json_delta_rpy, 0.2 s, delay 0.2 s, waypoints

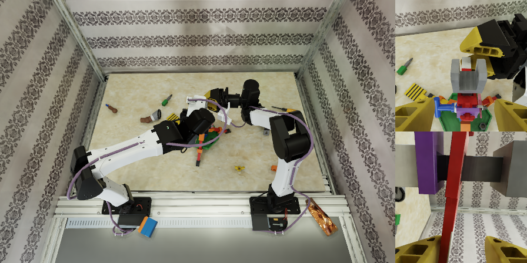R 386 -33 235, 7 100 0, 2 0 100, 37. L 281 0 286, 84 -20 -50, -22 -97 1, 53. Camera -173 -11 966, 49 2 -87, 0 -100 -2

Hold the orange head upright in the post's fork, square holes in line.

{"right": {"position": {"x": 5.1, "y": -52.7, "z": -2.1}, "rotation": {"roll": -0.6, "pitch": 10.4, "yaw": -4.1}, "grip": 0.54}, "left": {"position": {"x": -0.1, "y": 0.3, "z": 0.0}, "rotation": {"roll": -0.3, "pitch": 0.0, "yaw": 0.1}, "grip": 0.58}}
